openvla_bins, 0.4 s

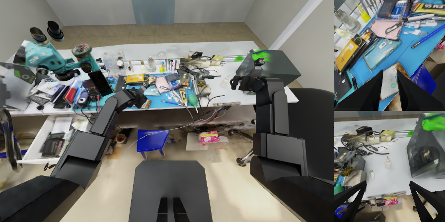R 399 -156 569, 4 -35 94, 100 5 -3, 99. L -136 -82 637, 30 -15 94, 68 73 -10, 31. Base. Camera 574, 0 -50 -87

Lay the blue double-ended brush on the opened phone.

128 128 128 128 128 128 253 170 131 130 100 143 204 81 128 128 128
